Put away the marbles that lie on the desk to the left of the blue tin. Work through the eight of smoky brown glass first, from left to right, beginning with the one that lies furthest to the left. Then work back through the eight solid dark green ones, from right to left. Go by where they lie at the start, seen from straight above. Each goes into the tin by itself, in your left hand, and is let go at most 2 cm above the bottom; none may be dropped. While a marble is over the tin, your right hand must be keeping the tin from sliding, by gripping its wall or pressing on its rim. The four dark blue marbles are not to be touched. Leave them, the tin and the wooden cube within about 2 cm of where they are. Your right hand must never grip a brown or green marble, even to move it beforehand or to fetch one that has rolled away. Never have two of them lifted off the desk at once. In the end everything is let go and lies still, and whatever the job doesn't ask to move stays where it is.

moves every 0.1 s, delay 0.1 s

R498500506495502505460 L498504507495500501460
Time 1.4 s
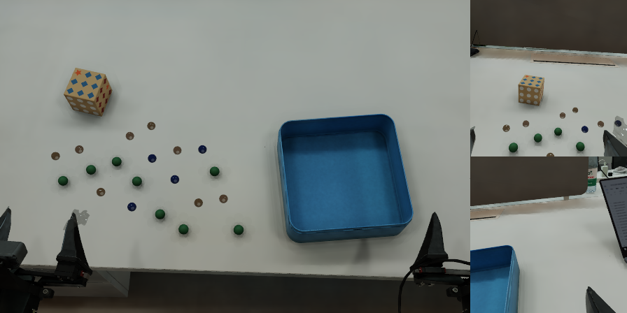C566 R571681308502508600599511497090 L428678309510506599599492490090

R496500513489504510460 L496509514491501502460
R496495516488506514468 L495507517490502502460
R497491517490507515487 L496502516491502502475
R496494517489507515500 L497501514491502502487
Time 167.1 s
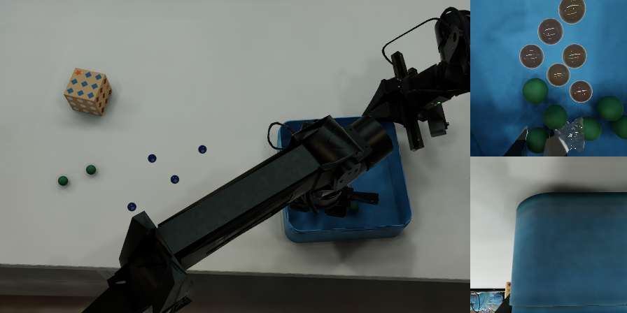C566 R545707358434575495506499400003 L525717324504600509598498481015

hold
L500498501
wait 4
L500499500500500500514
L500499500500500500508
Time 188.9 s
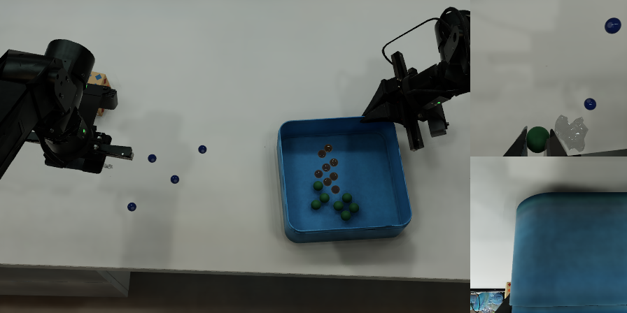C566 R545707358434575495506499400003 L438699333501600498598498480015

L537495493501498498490
L536498494500498498490
L536499495500498497490
L537499495500498498490
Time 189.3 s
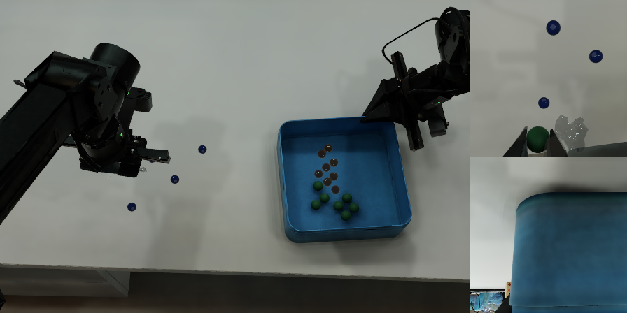C566 R545707358434575495506499400003 L452698331503600499598497480015

L538499494500498498490
L538499494
L536499494500498498490
L536499494
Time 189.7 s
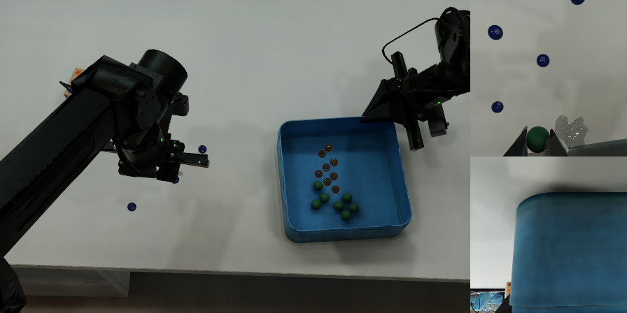C566 R545707358434575495506499400003 L466698329505600499598495481015

L536498494500499498490
L537499494500499498490
L536499494499498498490
L537499493499498498490
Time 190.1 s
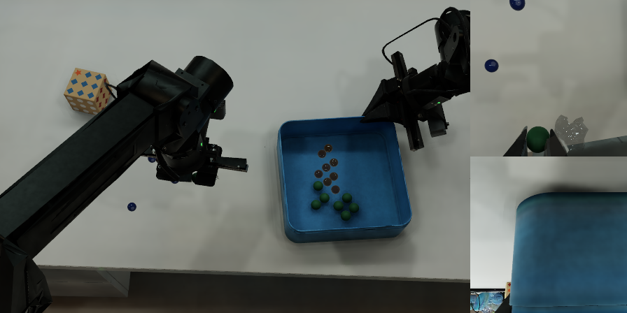C566 R545707358434575495506499400003 L480698327507600500598493480015

L537499493
L537498493500499498490
L536498493
L536498493499498498490
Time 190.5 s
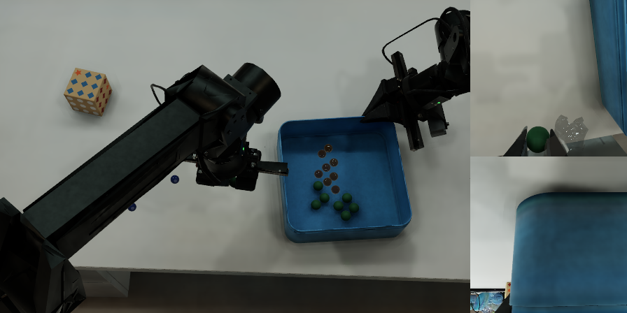C566 R545707358434575495506499400003 L494698326509600500598491480015

L537499493
L536500492
L535502492500499499490
L535504492
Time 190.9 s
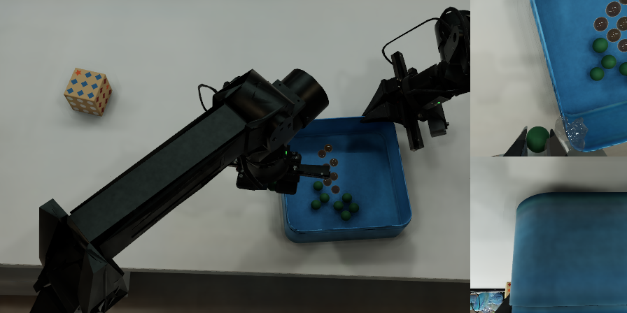C566 R545707358434575495506499400003 L509698324511599500598489481015

L533510493
L530516493499499500490
L524522494
L519522496
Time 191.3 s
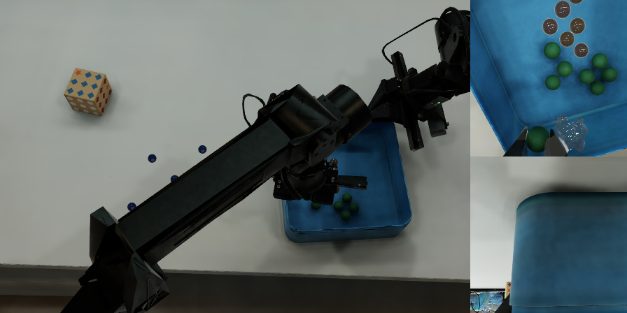C566 R545707358434575495506499400003 L521703322512599500597488481015

L514516498
L512512499
L510510500
L510510499
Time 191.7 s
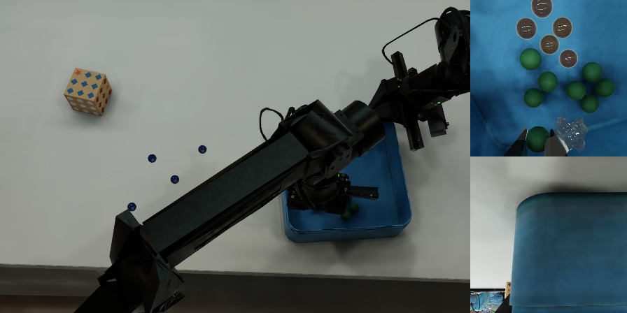C566 R545707358434575495506499400003 L526710321512599499598488481015

L508509499
L507506500
L506505500
L506505500
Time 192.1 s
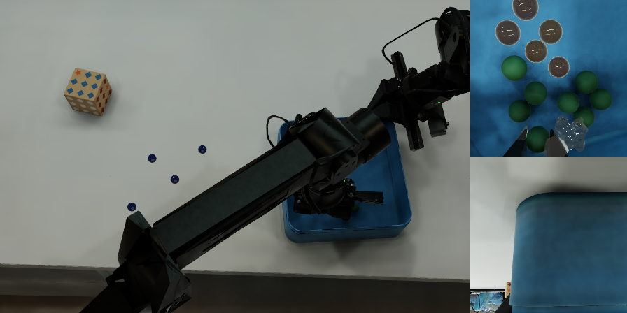C566 R545707358434575495506499400003 L528714320512599499598488481015

L506506499
L505506499
L503503499
L502500500
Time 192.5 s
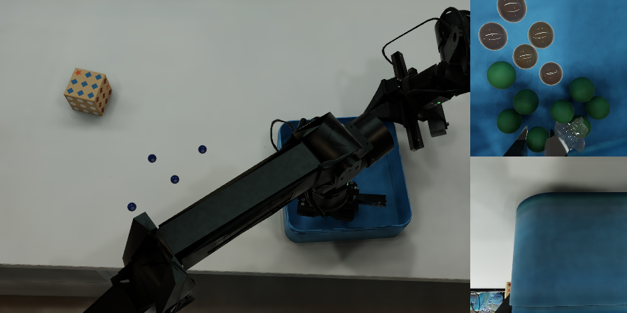C566 R545707358434575495506499400003 L529716320512599499597488481015

L502499500
L501498500
hold
hold
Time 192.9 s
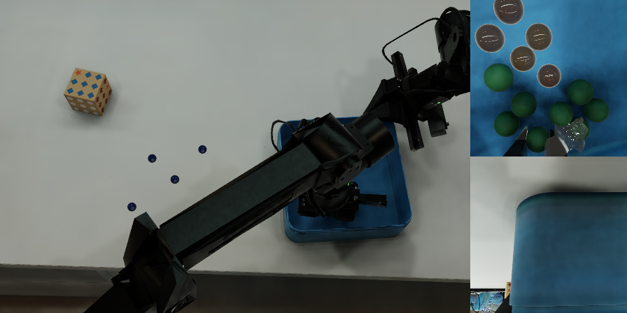C566 R545707358434575495506499400003 L530717320512599499597488481015

hold
hold
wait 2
L500499500500500499514
L501499500500500499508
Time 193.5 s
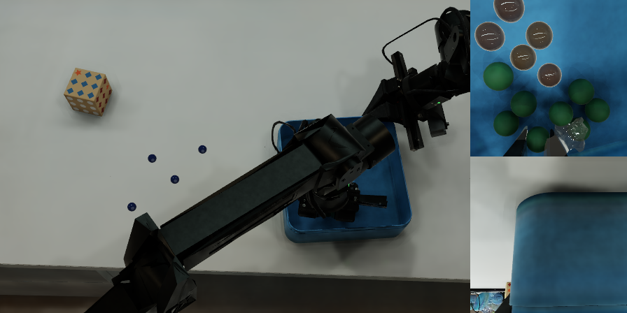C566 R545707358434575495506499400003 L530717320512599499598488482016

L501497501501500499505
L501496501
hold
hold
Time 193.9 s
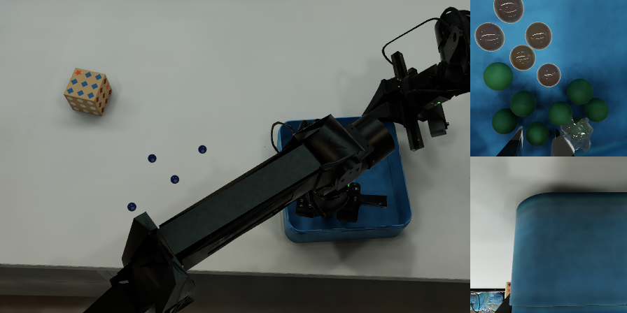C566 R545707358434575495506499400003 L530716320512599500598488482022

hold
L496490499
L492480498
L482470495
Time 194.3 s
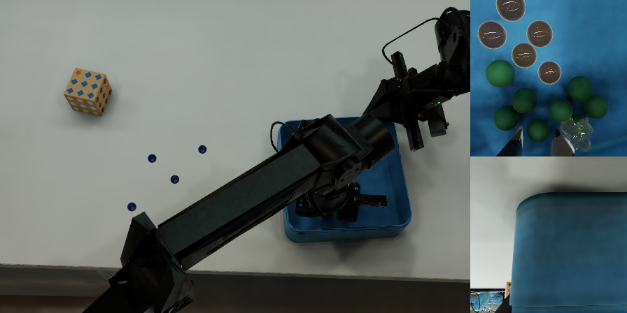C566 R545707358434575495506499400003 L529715320513599500598488482022

L474468494
L472470494
L473472495
L473479494
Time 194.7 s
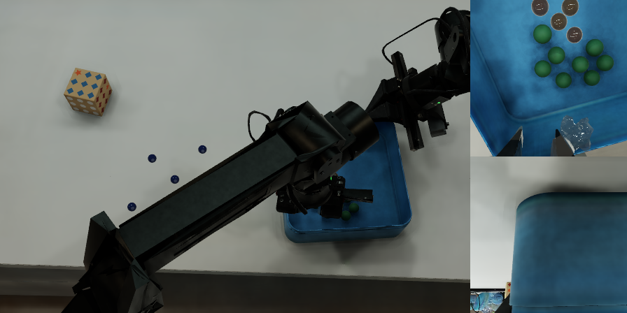C566 R545707358434575495506499400003 L521702317513599500598488482022

L474483494
L473488494
L471490494
L471494493
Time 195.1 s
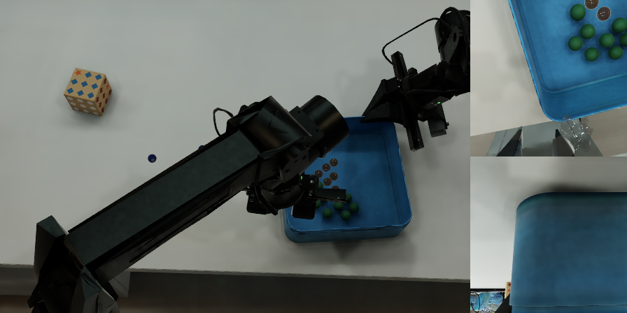C566 R545707358434575495506499400003 L510695314512599500598488483022

L474497494
L482500495
L486501496
L487502496
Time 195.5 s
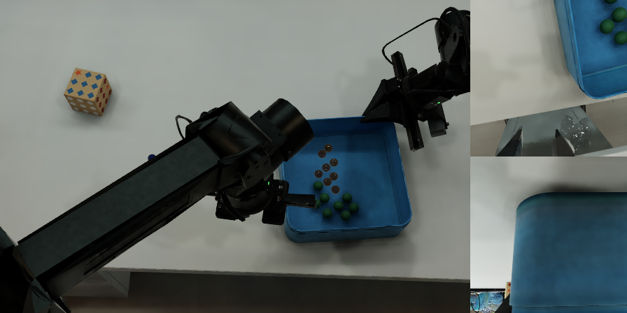C566 R545707358434575495506499400003 L501693312512599501598488483022

L488502497
L491502498
L493502498
L493502498
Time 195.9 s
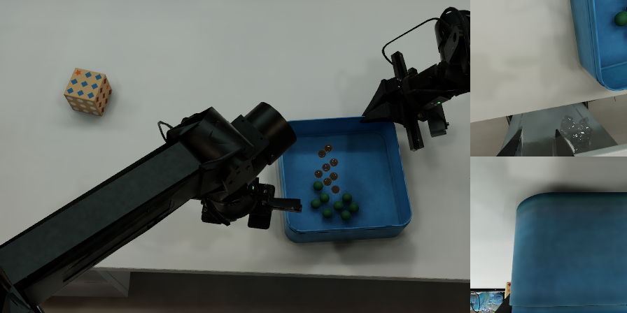C566 R545707358434575495506499400003 L496693311512599501598488482022

L493502498
L493502498
L495502498
L498501499
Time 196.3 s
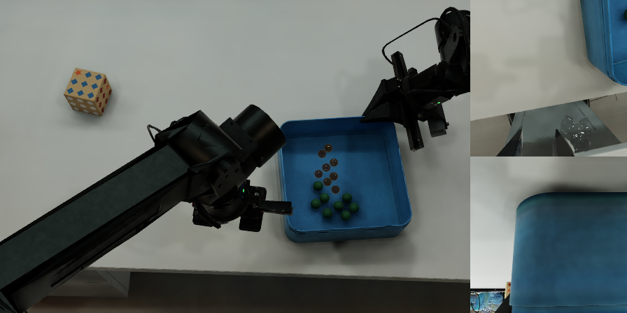C566 R545707358434575495506499400003 L493693310513599501598488482022

hold
hold
hold
hold
hold
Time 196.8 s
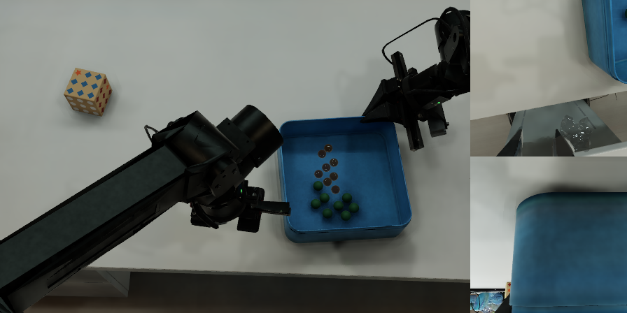C566 R545707358434575495506499400003 L493693310513599501598487482022

hold
R500500500499500500540 L500501500499500500523
R500500500500500500540 L500501500499500500523
R499500501501500501533 L500501500500500500514
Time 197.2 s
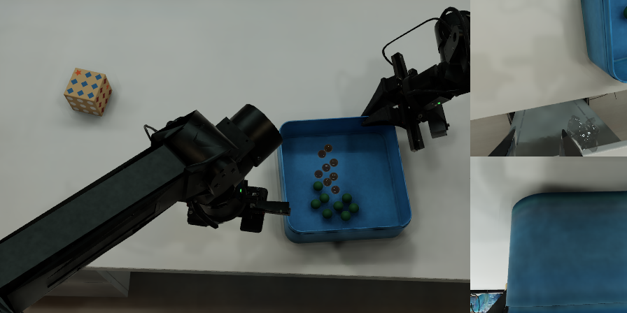C566 R545708357434575494506497400021 L493693310513599500597487482037

R499499503502499501514
R499497503
R499498502
hold
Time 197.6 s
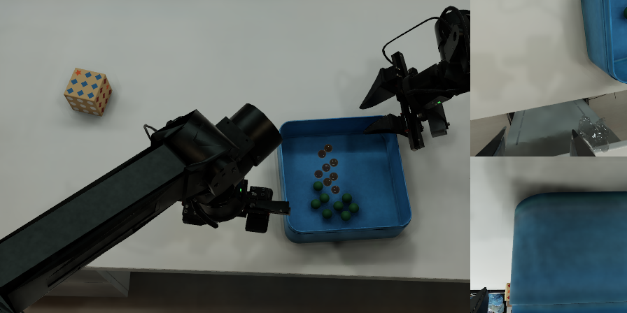C566 R545707358434575495506498400044 L493693310513599500597487482045

hold
R506493500
R513485501
R519478499
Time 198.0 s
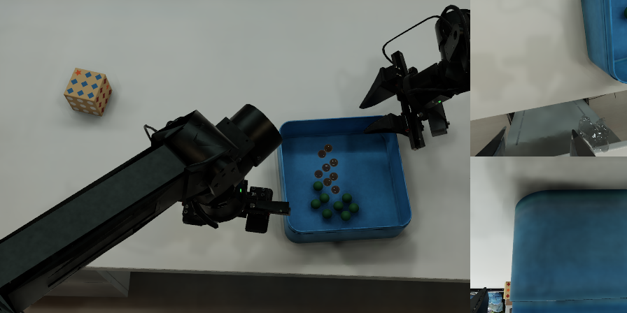C566 R545706358434575495507499400044 L493694310513599500597487482045

R523477497
R521479492
R518483489500500500500
R514486489
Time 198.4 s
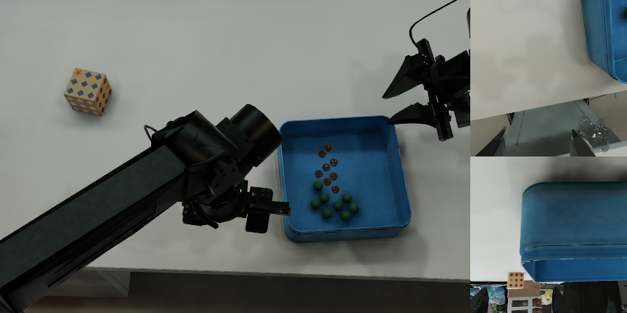C566 R553699357433574495506498400044 L493694310513599500597487482045

R511486490502500500500
R508489490
R507492491
R506493493502499500500
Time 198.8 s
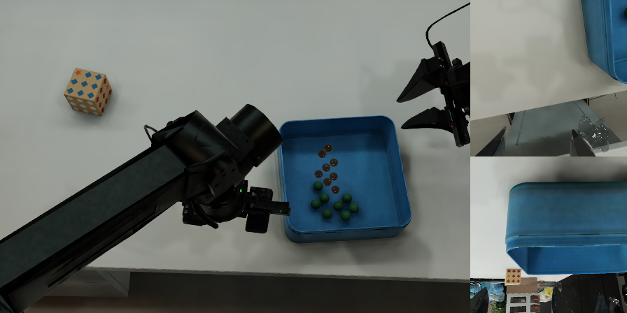C566 R557695354433574495506499400044 L493694310513599500597487482045

R505493494
R505493494
R505493494
R504493494
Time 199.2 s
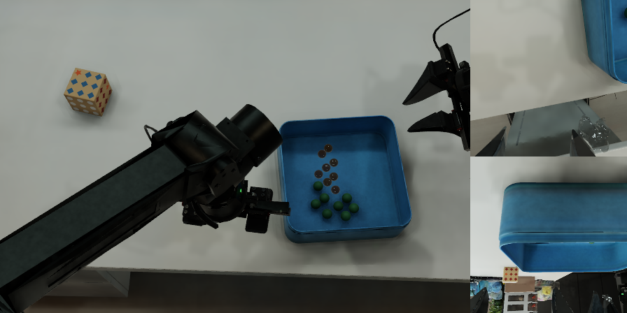C566 R559694352433574496506500400044 L493694310513599500597487482045

R503495496
R501496498
R501497499
R501497499
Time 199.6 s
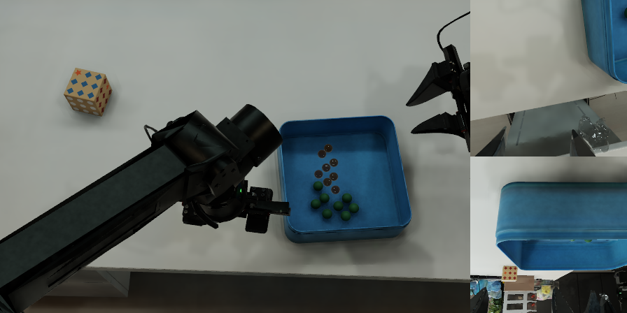C566 R560693351432574496506500400044 L493694310513599500597487482045

R501497499
R501497499
R500497499
R500498499
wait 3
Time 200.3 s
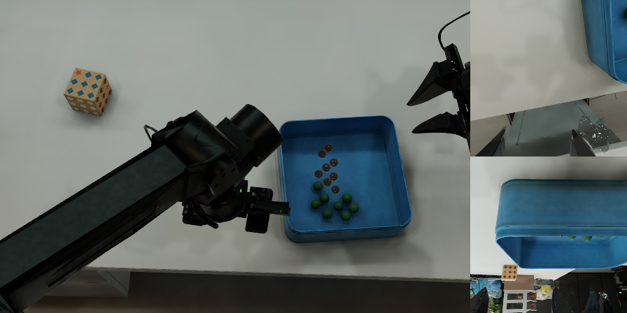C566 R560692351433574496506501400044 L493694310513599500597487482045

hold
hold
hold
hold
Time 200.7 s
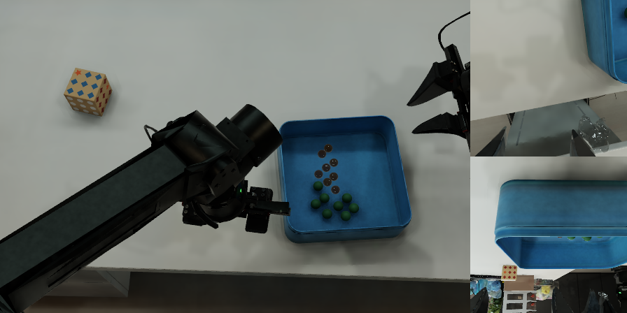C566 R560692350433574496506501400044 L493694310513599500597487482045

hold
hold
hold
hold
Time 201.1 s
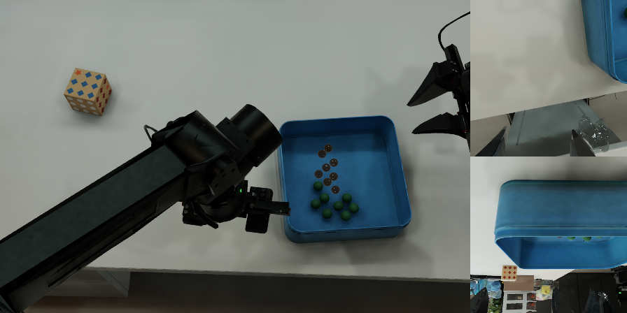C566 R560692350433574496507501400044 L493694310513599500597487482045

hold
hold
hold
hold
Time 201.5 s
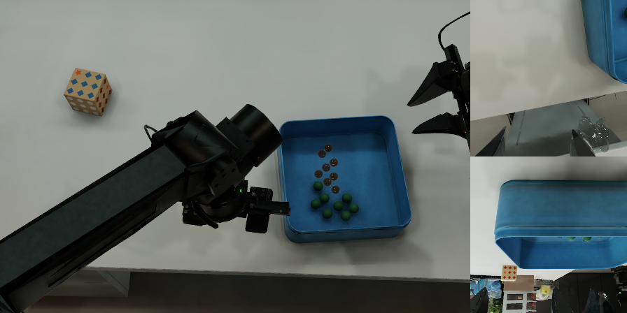C566 R560692350433574496507501400044 L493694310513599500597487482045

done
